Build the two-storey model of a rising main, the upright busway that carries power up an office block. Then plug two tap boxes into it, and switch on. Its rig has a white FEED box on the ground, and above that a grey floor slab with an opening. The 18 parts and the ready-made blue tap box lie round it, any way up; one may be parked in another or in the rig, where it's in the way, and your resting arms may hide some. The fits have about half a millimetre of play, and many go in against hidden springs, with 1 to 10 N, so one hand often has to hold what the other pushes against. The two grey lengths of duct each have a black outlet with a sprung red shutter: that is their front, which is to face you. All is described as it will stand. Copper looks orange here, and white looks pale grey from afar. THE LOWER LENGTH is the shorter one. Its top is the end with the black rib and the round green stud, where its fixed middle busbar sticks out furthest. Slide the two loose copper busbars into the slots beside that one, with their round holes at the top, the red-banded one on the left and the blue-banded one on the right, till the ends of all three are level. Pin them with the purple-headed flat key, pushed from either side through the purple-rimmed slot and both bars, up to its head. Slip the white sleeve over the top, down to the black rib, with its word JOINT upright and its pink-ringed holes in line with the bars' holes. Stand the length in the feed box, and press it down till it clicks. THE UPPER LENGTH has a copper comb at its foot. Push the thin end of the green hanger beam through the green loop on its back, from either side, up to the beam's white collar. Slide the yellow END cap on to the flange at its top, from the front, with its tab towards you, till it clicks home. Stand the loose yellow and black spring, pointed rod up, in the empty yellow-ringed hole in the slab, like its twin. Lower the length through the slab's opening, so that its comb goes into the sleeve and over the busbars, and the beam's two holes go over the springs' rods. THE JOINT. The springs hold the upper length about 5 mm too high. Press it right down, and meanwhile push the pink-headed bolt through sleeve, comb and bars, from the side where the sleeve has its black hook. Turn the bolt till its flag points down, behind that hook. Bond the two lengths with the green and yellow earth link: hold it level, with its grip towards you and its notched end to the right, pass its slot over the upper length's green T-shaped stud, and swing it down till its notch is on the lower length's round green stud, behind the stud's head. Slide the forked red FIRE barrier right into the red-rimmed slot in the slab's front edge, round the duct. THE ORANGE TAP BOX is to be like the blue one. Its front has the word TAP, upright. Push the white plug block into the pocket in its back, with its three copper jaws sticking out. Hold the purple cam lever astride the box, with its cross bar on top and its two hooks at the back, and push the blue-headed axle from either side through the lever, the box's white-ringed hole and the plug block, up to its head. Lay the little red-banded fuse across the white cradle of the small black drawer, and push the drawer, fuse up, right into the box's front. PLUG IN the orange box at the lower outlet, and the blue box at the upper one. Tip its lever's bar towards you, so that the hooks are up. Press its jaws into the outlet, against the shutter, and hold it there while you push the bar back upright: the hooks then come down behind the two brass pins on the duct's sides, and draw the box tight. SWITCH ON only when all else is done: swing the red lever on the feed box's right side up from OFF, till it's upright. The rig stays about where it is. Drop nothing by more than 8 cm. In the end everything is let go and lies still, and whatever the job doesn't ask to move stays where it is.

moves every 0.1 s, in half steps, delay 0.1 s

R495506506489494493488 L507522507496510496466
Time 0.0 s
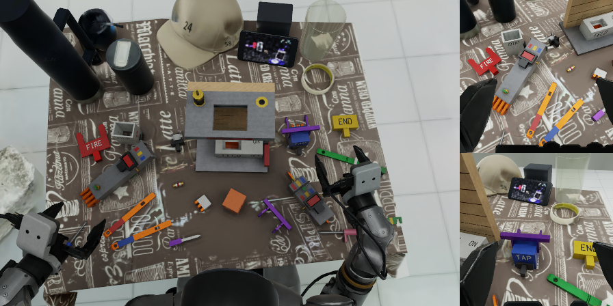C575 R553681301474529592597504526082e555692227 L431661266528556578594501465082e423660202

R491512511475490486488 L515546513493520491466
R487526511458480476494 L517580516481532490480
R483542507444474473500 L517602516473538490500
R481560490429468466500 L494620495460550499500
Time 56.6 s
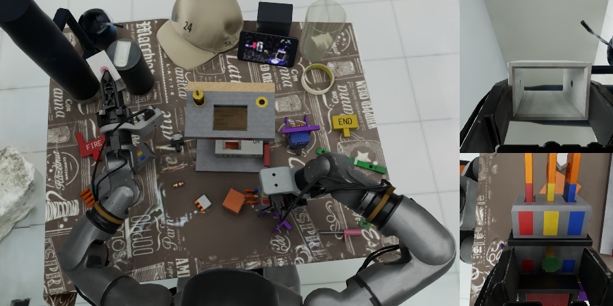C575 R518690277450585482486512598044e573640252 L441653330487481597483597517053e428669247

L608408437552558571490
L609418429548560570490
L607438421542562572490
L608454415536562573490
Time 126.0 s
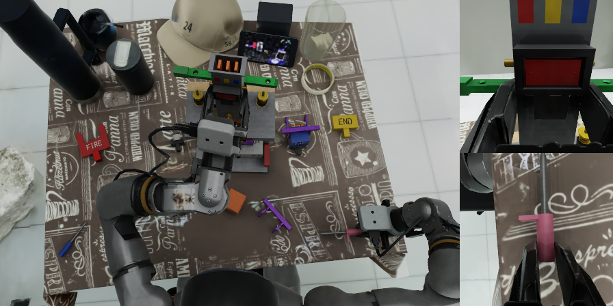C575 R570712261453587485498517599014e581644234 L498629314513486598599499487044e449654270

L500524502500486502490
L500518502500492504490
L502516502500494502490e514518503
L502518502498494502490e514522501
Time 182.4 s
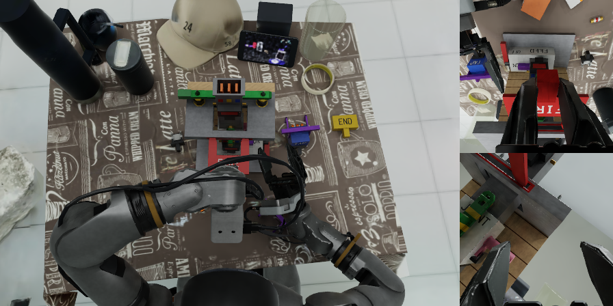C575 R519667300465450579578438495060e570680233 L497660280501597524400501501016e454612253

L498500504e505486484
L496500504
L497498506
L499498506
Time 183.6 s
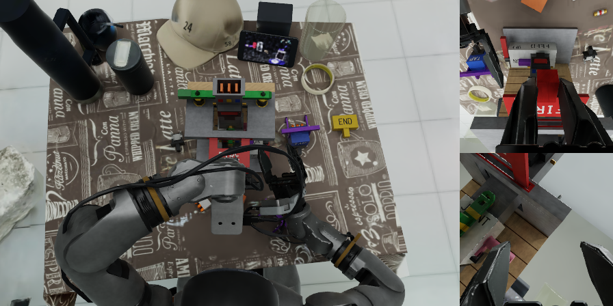C575 R519667300465450580578438495060e570680233 L497660284502597524400501502016e456610252

L499498514
L499498516
L498498520
L499498516
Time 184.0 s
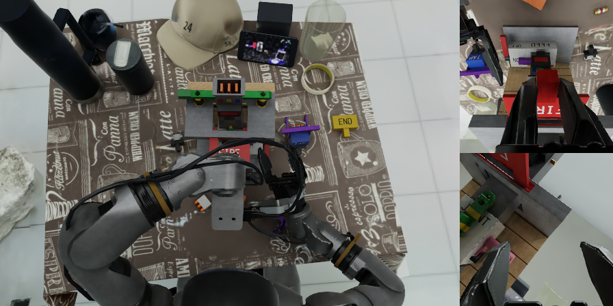C575 R519667300465450580578438495060e570680233 L497660285502597524400501502016e457611253

L499498516
L498498518e510496499
L498498520e512496499
L497498516
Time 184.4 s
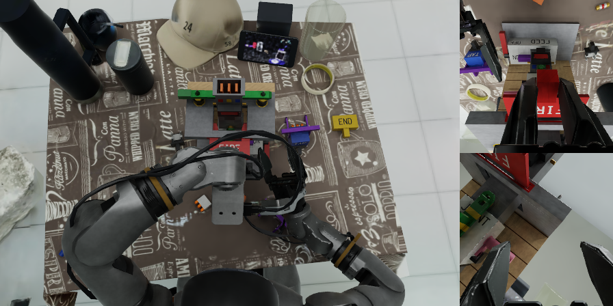C575 R519667300465450580578438495060e570680233 L497660287502597524400501502016e458611254

L497498514
L499498516
L498498518
L499498514
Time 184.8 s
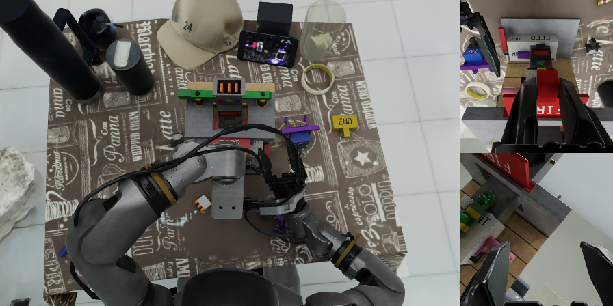C575 R519667300465450580578438495060e570680233 L497660289502597524400501502016e459612254

L499498516
L499498516
L498498518
L499498514
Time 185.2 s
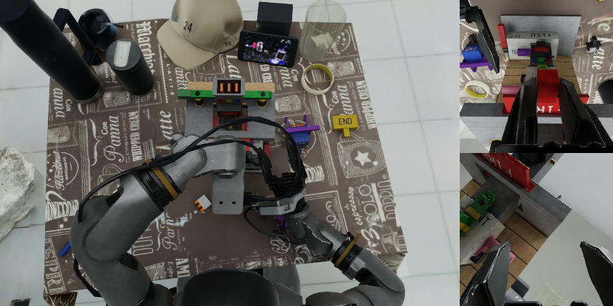C575 R519667300465450580578438495060e570680233 L497660291502597524400501502016e460612256

L499498516
L498498518
L498498520
L499498514e512498499
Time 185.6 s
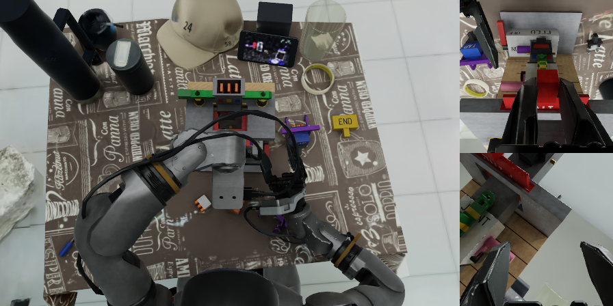C575 R519667300465450580578438495060e570680233 L497660293502597524400502502016e461613257

L499498514e512496499
L497498516
L498498518
L499498514
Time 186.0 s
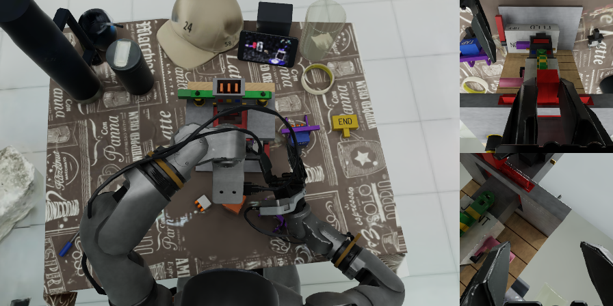C575 R519667300465450580578438495060e570680233 L497660295502597524400501502016e463613257

L497498508
hold
hold
hold
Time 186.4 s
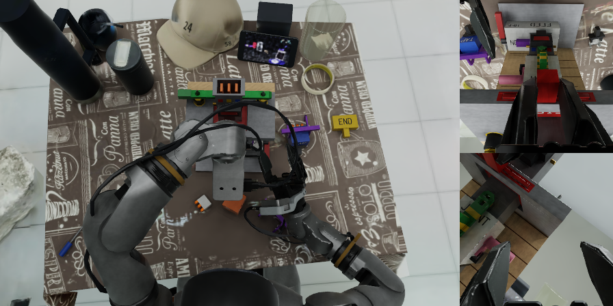C575 R519667300465450580578438495060e570679233 L497660297502597524400501502016e463614258

hold
R503500494503492486522 L498500502500498500514
R505500486505484470522 L498500502500498500509
R519508484508476449511 L498498502500500500506
R532514483512472437500
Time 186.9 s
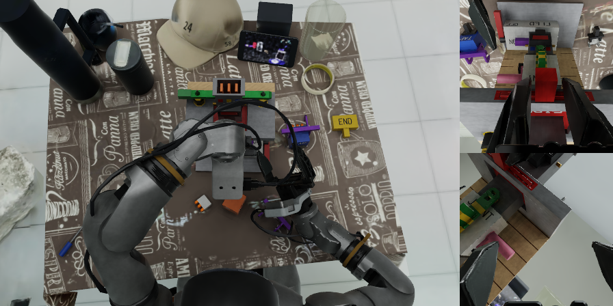C575 R521668299455454577570428498081e573674233 L497660297502597525400501501024e463614258

R551530490513468421500 L500494496
R564538500514468411500 L503488494
R577550513512474403500 L503476492
R585560519513478401500 L503466490
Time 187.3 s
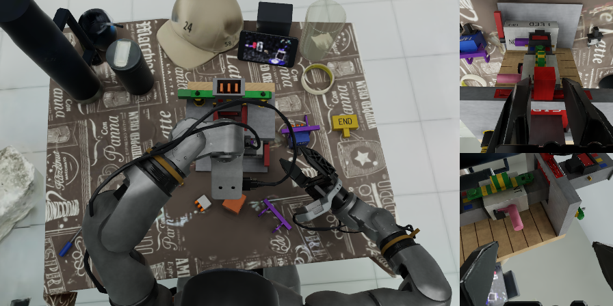C575 R529673297424479562527404501081e580660234 L497659297502597524400502501024e463614258

R594570528513486397500 L505474492
R602578533511492395500 L505486494e511488487
R605582539511500393500 L502494498e513488489
R606582545513504393500
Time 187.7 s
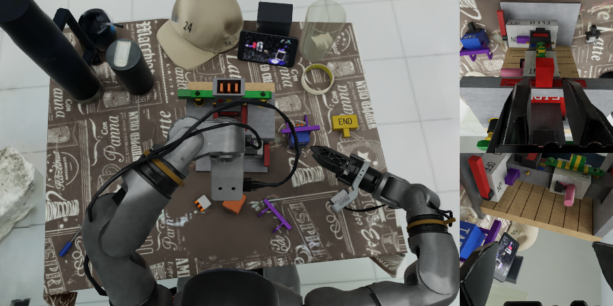C575 R542683302418524552467406491081e579653239 L497655296502597525400502502024e464612256

R608582554515510393500
R609578562519514393500
R598574569521518395500
R592568574523520398500
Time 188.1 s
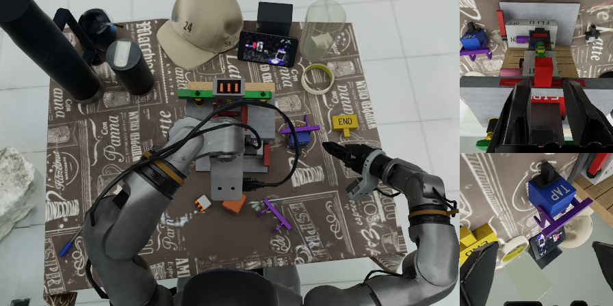C575 R559699311450563559417446487081e578652243 L497655296502597524400502501024e465612256

R568550572522520412500
R556538569521520424500
R538514545514514451500
R528500525510508475500 Le508494495
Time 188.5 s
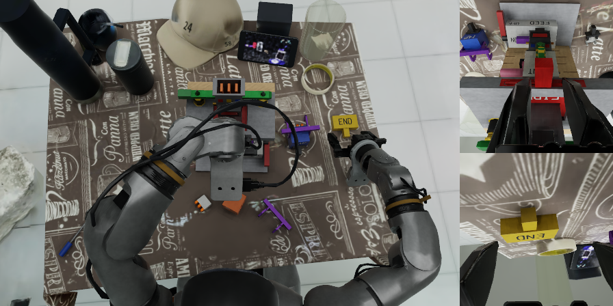C575 R567710321489572569401492492081e575656248 L497655296502597524400501502024e465612255

R523490510505506490500 Le508494495
R515490507505504494500
R514492505
R514492505
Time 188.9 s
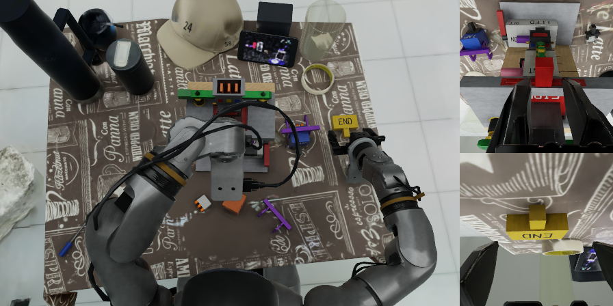C575 R569710323494571570400498493081e574657249 L497655296502597525400501502024e466611255

R512492505
R508494505
R504494504
R502496502
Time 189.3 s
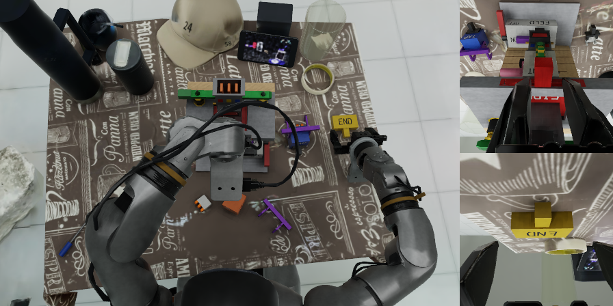C575 R570710323496570571400500494081e574657249 L497655296502597524400501501024e466611255

hold
hold
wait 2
R499512512500498500496
R500522522
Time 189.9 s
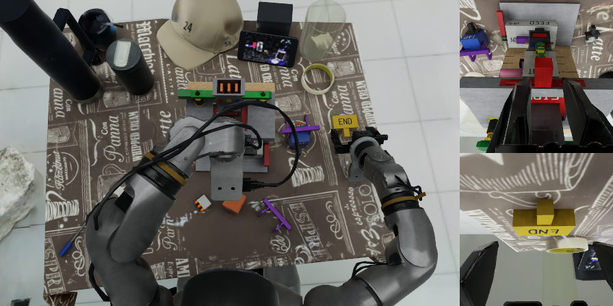C575 R570709324496570571400500495081e574657249 L497655296502597524400501502024e466611255

R502526526
R503520514
R503518510
R499516512
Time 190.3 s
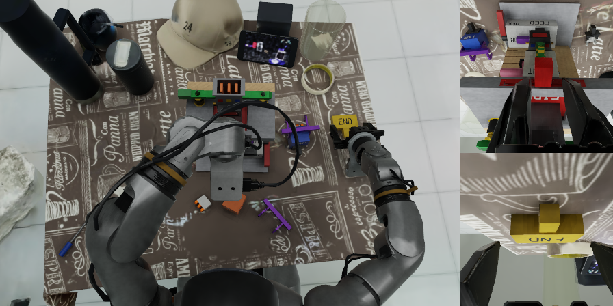C575 R571713327497570571400501495078e571660253 L497655296502597524400501502024e466611255

R495516514
R497514512
R497514510e484496519
R497514510e484496519
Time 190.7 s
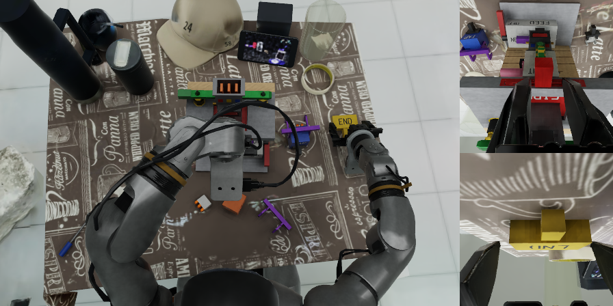C575 R570715330497570572400501494078e568661256 L497655296502597524400501502024e466611255

R497516506
R496516500
R496506500
R494502501500500502460
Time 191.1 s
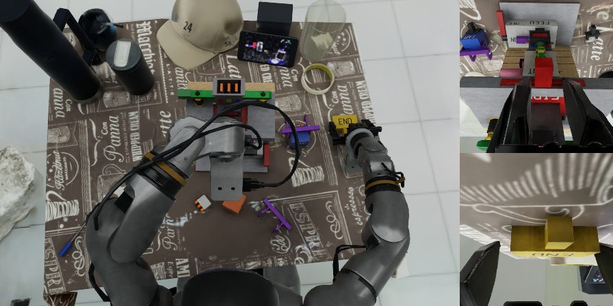C575 R571716331498570571400502494078e566661258 L497655296502597524400501502024e466611255

R492502501500500502460
R492502501500500502460
R492502501500498502460
R494502499500498502460
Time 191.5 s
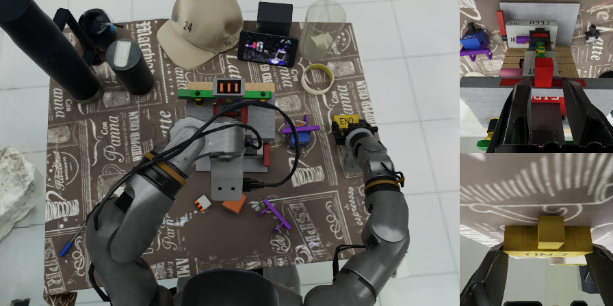C575 R571716331497570572400502495062e566661258 L497655296502597524400501502024e466611255

R496502500500500502460
hold
hold
hold
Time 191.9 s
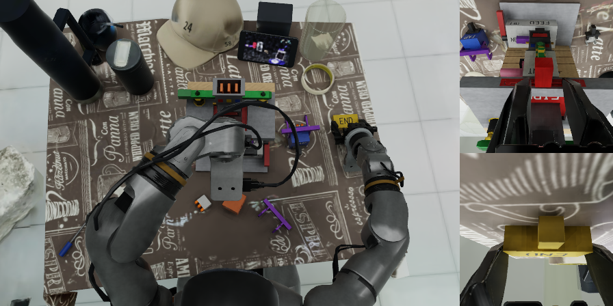C575 R570716331497570572400501494062e566661258 L497655296502597524400501502024e465611255

R498480498 L497490486491492485535
R498458498 L492480471484484471535
R495446492 L483470462472474451522
R495440488 L477466462467468441505
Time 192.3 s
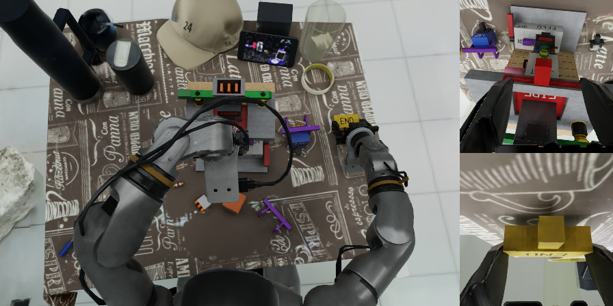C575 R570713330496570571400501494062e568658256 L496652293513597520401514495056e461611253

R480428474 L472460471460464430500
R465412467 L468458479458464426500
R448392457 L466460497457464422500
R432384452 L465462509455462422500e430554500
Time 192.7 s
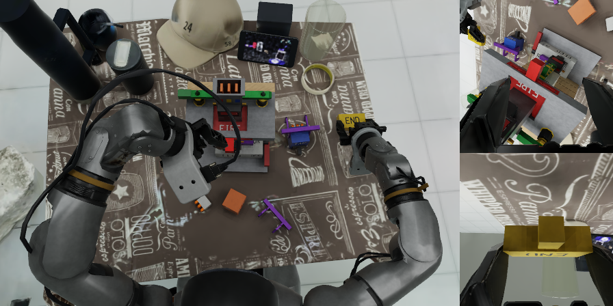C575 R568700325498570571400502496062e574650250 L489645290550586507420549465059e446614250

R420380447502500502490 L468466525456462424500e445558507
R416382447 L473464536462464424500
R414386446 L484472543470470433500
R416388447 L490480547475474440500
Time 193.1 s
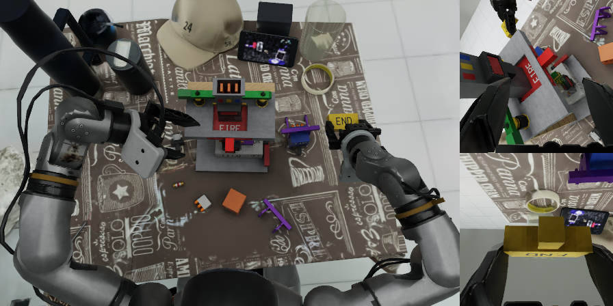C575 R556679317498569572400502496062e577640245 L481642295582556505461563433059e435624250

R414394446 L499484530487486463500
R414396448498502502490 L503484512498496482500
R412402450 L506486499501502492500
R410404452496504502490 L506492497
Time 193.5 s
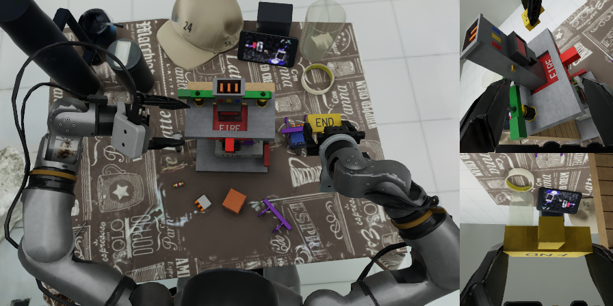C575 R542661309498568573400502496062e575634246 L479641301591540510481562424059e434628252

R411410458496506502490 L508494495
R411418462494508501490 L506496497
R416424473494510503490 L506498497
R422434479492512503490 L504498498
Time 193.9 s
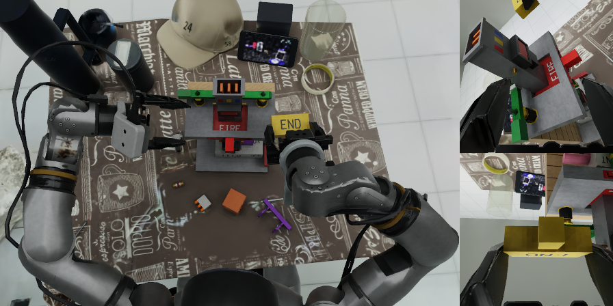C575 R520639301497566575400502494062e563623254 L480640300592538509482563424059e434628252

R414450497490514503490
R407454508492514503490
R427478530494514503490
R452500546495512506490
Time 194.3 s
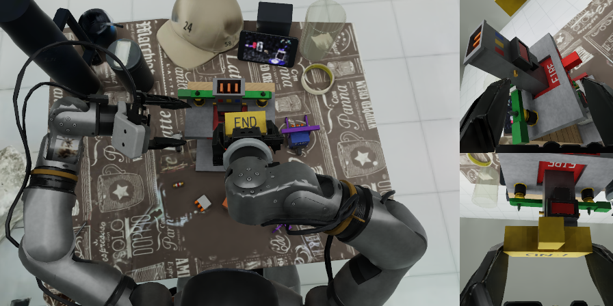C575 R502629298500568573400504496062e546610254 L480640300592538509482563424059e434628252

R480506540497510506490e464494501
R493500530502508502490e479490490
R507498517502506502490
R503504510
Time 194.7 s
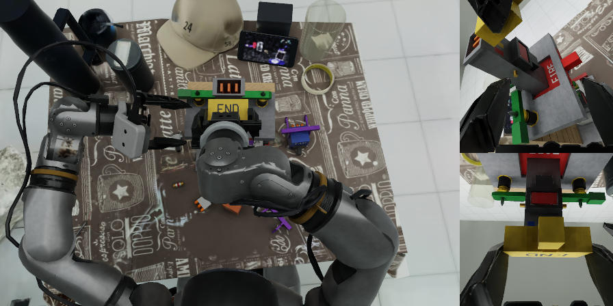C575 R497629303502569573400503500062e538608254 L480640300592538509481563424059e434628252

R505500506
R506498505
R508498505
R508498505
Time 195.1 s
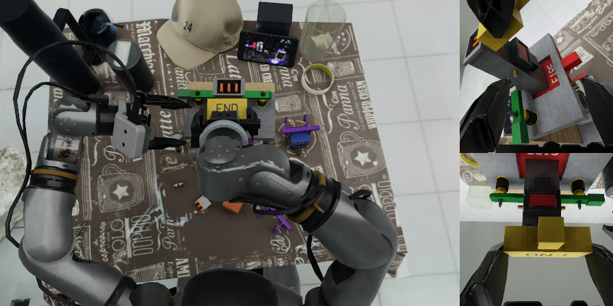C575 R497630304502569572400502500062e537608254 L480640300592538509481563424059e434628252

R506498505
hold
hold
R501500508
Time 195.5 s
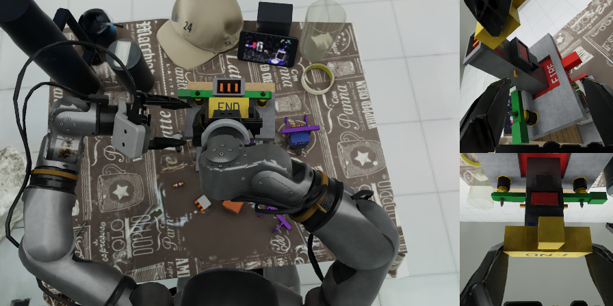C575 R497629304502569572400502501062e538608254 L480640300592538509481563424059e434628252

R499500512
R499500512
R499500508e491490489
R501500506e491488485
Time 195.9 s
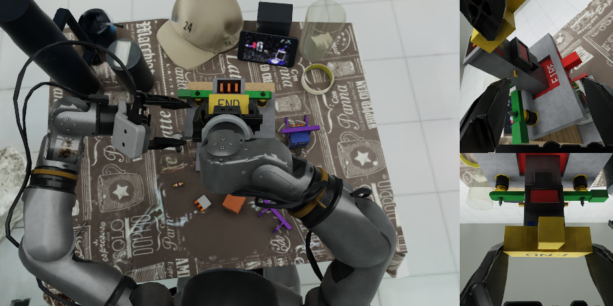C575 R497630305501570572400501501062e537609254 L480640300592538509481563424059e434628252

R500502504
R499504506
R500502504
R499500508
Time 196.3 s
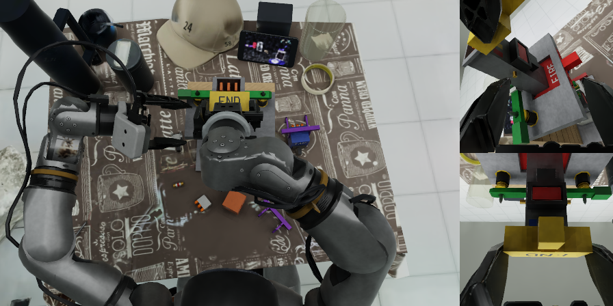C575 R498629306502569572400502501062e536607253 L480640300592538509481563424059e434628252

R501500514e487496493
R500500518e484496495
R502502518
R501500512
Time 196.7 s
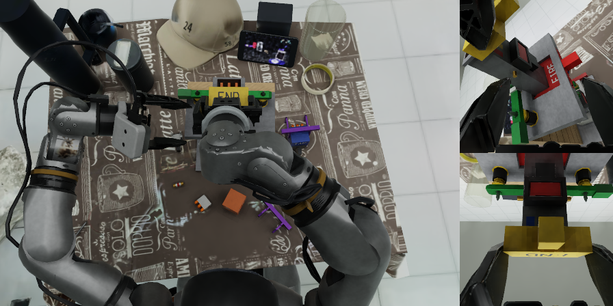C575 R497629309502569572400502501062e534607252 L480640300592538509481563424059e434628252

R501500512
R501500516
R501498514
R503500514
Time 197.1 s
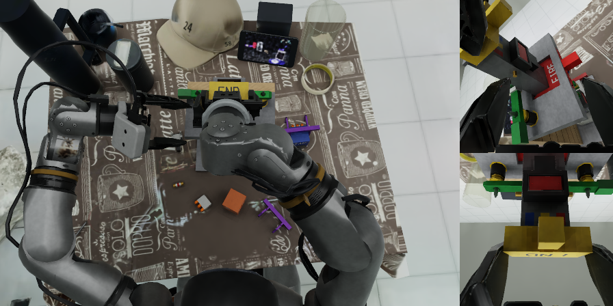C575 R497629311501569572400501501062e532608253 L480640300592538509481563424059e434628252

R503500516
R503500516
R503498510
R501500506
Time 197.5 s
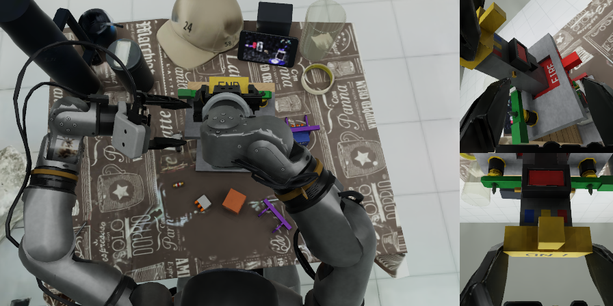C575 R497629313501570572400501501062e531609254 L480640300592538509481563424059e434628252

R502500504
R502500504
R502500504
R502500504
hold
R500500500
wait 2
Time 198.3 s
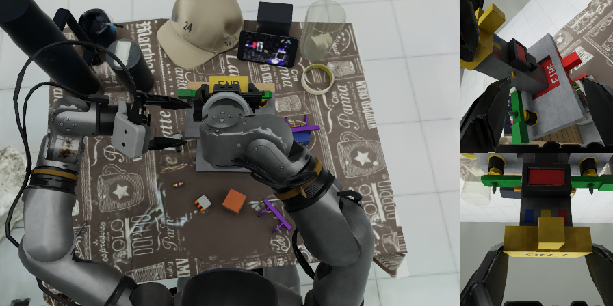C575 R497629313502569572400502501062e530609255 L480640300592538509481563424059e434628252

hold
hold
R501500506496500500490
R503500510494500501490
R505500512492500501490
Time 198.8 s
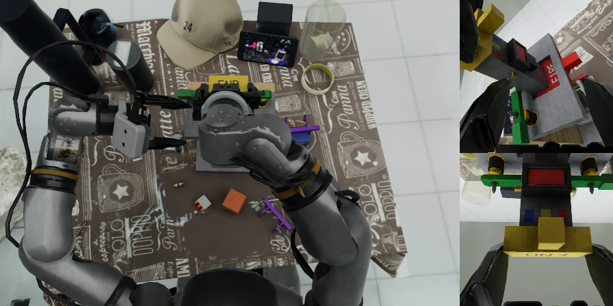C575 R497629314502570572400502501062e529610255 L480640300592538509481563424059e434628252

R502498504
R504498502498500502490
R504498500
R504500500
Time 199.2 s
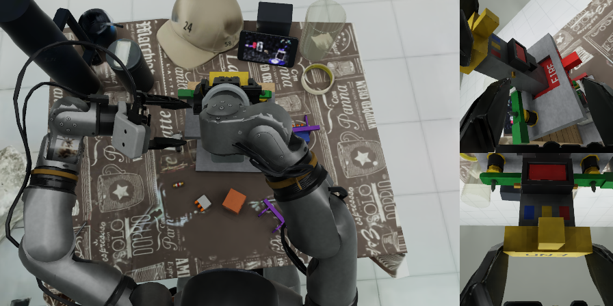C575 R497629315502572570400502500062e526612257 L480640300592538509481563424059e434628252

hold
R502500498
R500500496498500500490
R498502496
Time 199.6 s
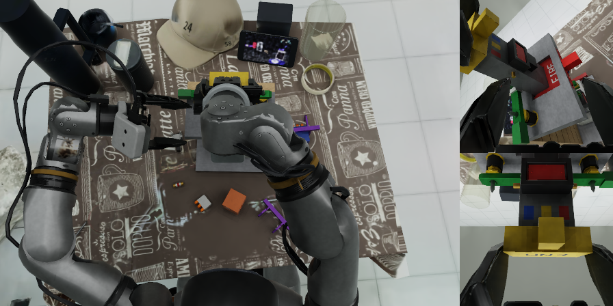C575 R497629315501572570400501501062e527612257 L480640300592538509481563424059e434628252

R498500496
R500500498
hold
Re497494494
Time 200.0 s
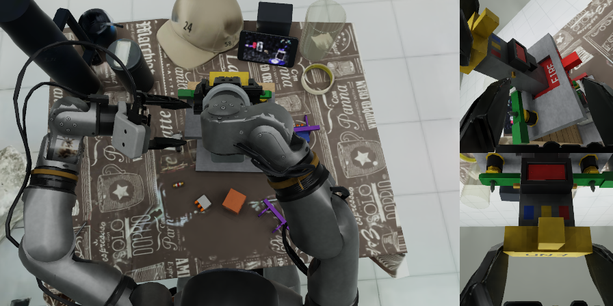C575 R497629315501572570400501501062e526612257 L480640300592538509481563424059e434628252

Re497494494
hold
hold
hold
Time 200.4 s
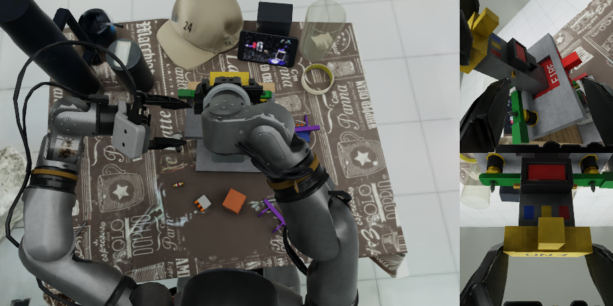C575 R497629315501572569400501501062e526611256 L480640300592538509481563424059e434628252

R498500498500500500514
R498500498500500500509
R498500500502500500506
R496498498
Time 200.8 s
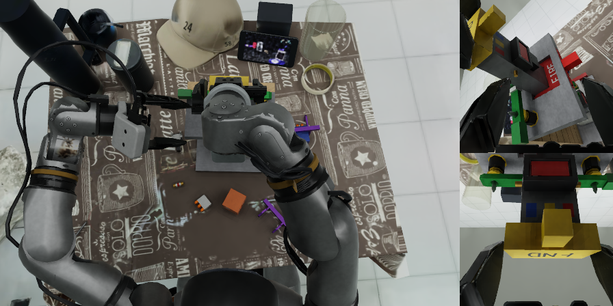C575 R498630315502572569400501501071e526611256 L480640300592538509481563424059e434628252

R499484486
R502472474
R506484458492498499500
R508504449482498500500
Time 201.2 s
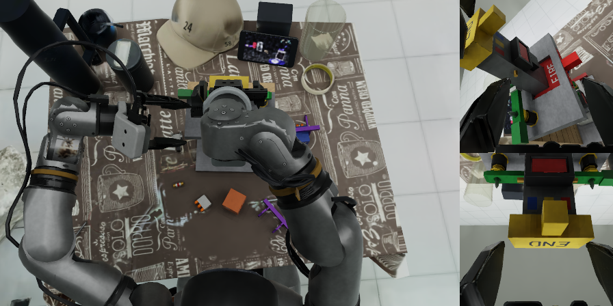C575 R498627312502572570400501502071e528609254 L480640300592538509481563424059e434628252

R517530441474498500500
R521548438470496499500
R532574435468494499500e559480467
R540592435466494499500e563486467
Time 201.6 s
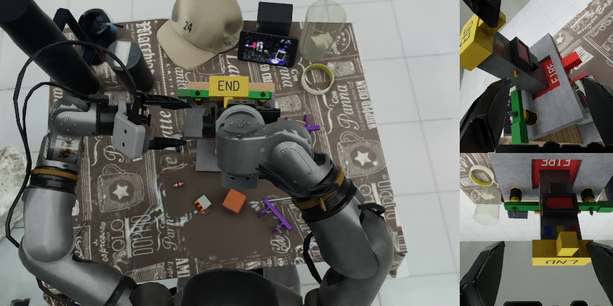C575 R503631303501580559400501501071e536606251 L480640300592538509481563424059e434628252

R549616442468492499500
R555630449470492501500
R560634461482490500500
R561636469488490503500
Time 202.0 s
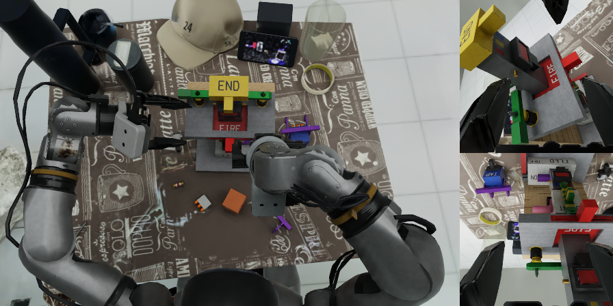C575 R512649293497590544400498498071e550606246 L480640300592538509481563424059e434628252

R564636485498490502500e580556505
R566632498506492503500e576564507
R561622517518490502500
R557610533526488500500
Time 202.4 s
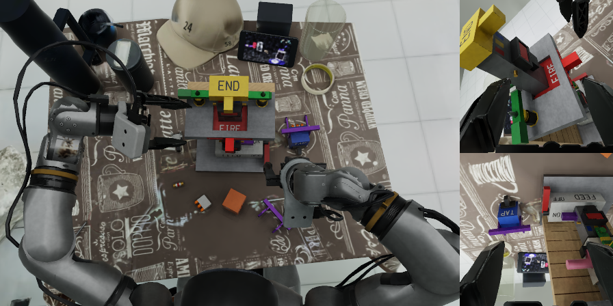C575 R526674290493592540400493498071e564616246 L480640300592538509481563424059e434628252

R560606551529488494500
R554596567533488493500
R542574576533488491500
R529554581533488491500
